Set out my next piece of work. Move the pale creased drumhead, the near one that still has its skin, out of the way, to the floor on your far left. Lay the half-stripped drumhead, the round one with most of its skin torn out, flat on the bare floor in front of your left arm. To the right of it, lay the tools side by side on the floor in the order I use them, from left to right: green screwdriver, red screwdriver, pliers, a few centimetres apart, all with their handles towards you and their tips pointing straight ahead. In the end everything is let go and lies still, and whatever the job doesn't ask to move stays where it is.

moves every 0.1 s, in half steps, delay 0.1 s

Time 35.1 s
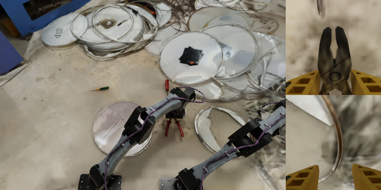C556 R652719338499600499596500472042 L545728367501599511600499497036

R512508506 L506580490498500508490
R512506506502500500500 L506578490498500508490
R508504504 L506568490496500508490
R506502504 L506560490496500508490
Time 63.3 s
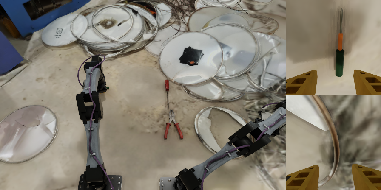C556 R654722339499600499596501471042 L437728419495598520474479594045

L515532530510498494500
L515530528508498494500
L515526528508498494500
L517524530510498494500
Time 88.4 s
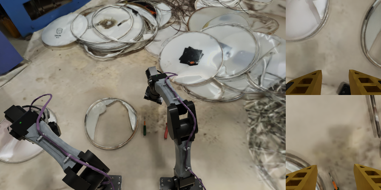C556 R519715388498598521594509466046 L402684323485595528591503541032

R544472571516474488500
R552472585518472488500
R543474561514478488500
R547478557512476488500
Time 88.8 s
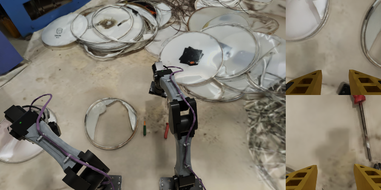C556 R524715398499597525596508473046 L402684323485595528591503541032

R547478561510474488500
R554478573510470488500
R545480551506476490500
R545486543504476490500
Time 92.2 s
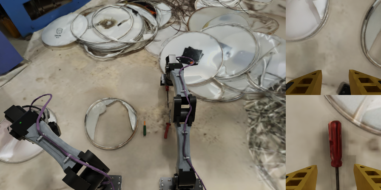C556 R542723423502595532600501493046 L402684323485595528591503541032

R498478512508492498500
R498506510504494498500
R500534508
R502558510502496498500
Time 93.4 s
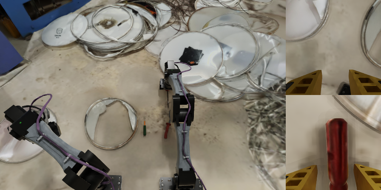C556 R542736425502594533600500495046 L402684323485595528591503541032

R504534502
R506540500
R506540498
R506540494496498498487
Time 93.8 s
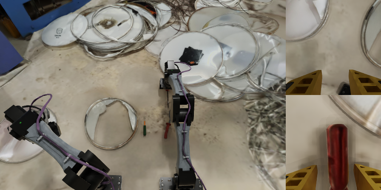C556 R542736427502594535600500495046 L402684323485595528591503541032

R506540492494498498487
R504540490492498498492
R500540488492496500500
R500540488492496500500
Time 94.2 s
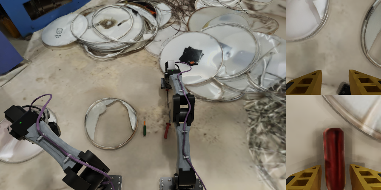C556 R543736427503593537600500494034 L402684323485595528591503541032

R500540488492496498500
R500534488492496498465
R500528488492496500465
R498528486492496500476
R500528486492496498475
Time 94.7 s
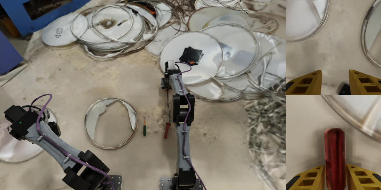C556 R543736427502593537600500494025 L402684323485595528591503541032

R500528486492496498475
R500528486492496498490
R500528486492496498490
R500528486492496500490
R498528486492496500490
R500528486492496498490
R500528486492496498490
R500528486492496498490
R500530486492496498490
R500528486492496498490
R498528486492498500490
R498496484492498500490
R500466484494498500490
R500420482498498500490
R500372486502498500490
R494348482504486498490
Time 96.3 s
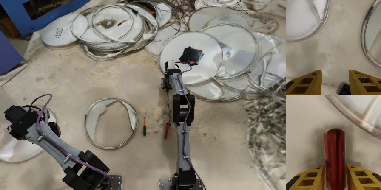C556 R543735425503594533600499494025 L402684323485595528591503541032

R490332482506476496490
R485370470500462494490
R479400460496452492490
R475438453490446494490
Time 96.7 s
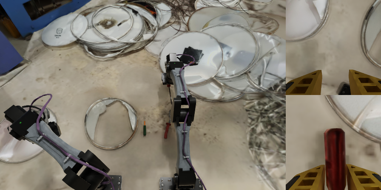C556 R543721424501594533600498504025 L402684323485595528591503541032

R473448449490442494490
R473444455494440496490
R473444457496440498490
R471436459498438500490
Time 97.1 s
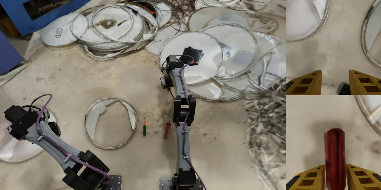C556 R541724418496597522596497529025 L402684323485595528591503541032

R469432459500438500490
R467428457502438502490
R465428455502436504490
R463424459504436506490
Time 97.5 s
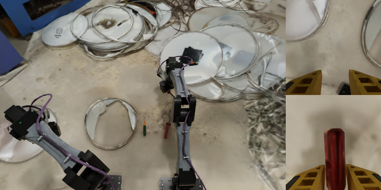C556 R539725413492599515586499550025 L402684323485595528591503541032

R461422463506436506490
R459424459506434508490
R457426457504434508490
R455424455506434510490
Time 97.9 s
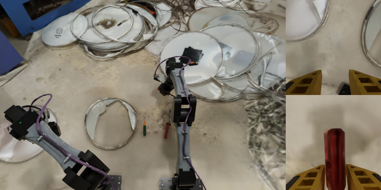C556 R536725408486599508567503574025 L402684323485595528591503541032

R455424455506434512490
R457424455508436514490
R457424453508436514490
R457426451508436516490
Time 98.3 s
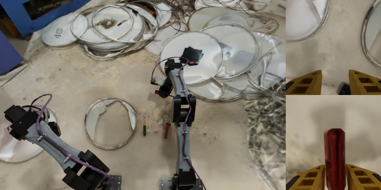C556 R533725404481598502543507590025 L402684323485595528591503541032

R457426453508436516490
R455428453510436518490
R455428449510436520490
R455428447510436520490
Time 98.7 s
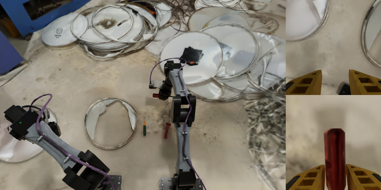C556 R530725400477597497520508598025 L402684323485595528591503541032

R455426451509436522490
R455444463513438522490
R455464473517442522490
R462494481514456518490
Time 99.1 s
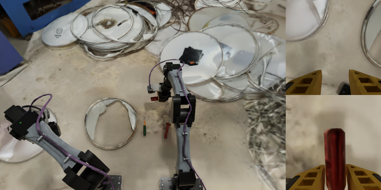C556 R526725395471595490489507599025 L402684323485595528591503541032

R466506497516470514490
R470506511516480512490
R472500511514486510490
R474500507510490510490
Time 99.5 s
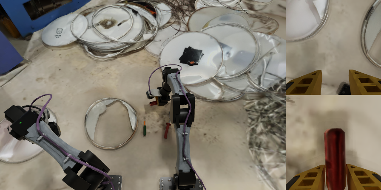C556 R525732393469594487477505597025 L402684323485595528591503541032

R476508499504492508490
R476510495500494508490
R476508495500494508490
R476510493498494508490
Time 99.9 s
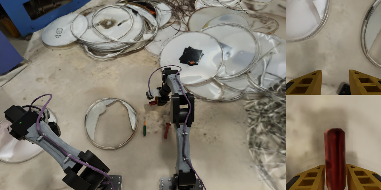C556 R525734395468594491475501597025 L402684323485595528591503541032

R476510491498494508490
R476512491498494508490
R478512490496494506490
R478508490496494506490
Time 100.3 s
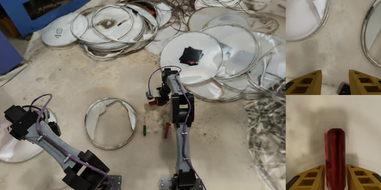C556 R524736396467594492475500597025 L402684323485595528591503541032

R480502490496494504490
R480502490496494504521
R480502490496494504521
R480502490496494504518
R480500488496494504500
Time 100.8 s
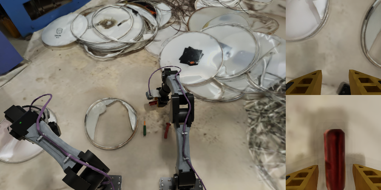C556 R524736396466594492475499597043 L402684323485595528591503541032

R480500488496494504500
R482500488496494504500
R482500488496494504500
R482500488496496504500
R482500488496496504500
R482500488496496504500
R482500488496496504500
R482500488496496504500
R484500488496496504500
R490500490
R498502492
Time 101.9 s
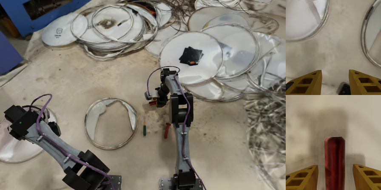C556 R522736395465593491473499596044 L402684323485595528591503541032

R502502494
R502502494
R502502494
R502500494
R502502494
R502500494
R502502494
R504500494
R504500494
R508476496500500486500
R514450498505500472500
R522420502507504458500
R530390507511510448500
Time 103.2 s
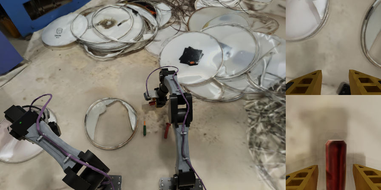C556 R521735395470595490471501596044 L402684323485595528591503541032

R536382511515522444500
R544392505513532444500
R544414497507560456510
R540424501507584468510
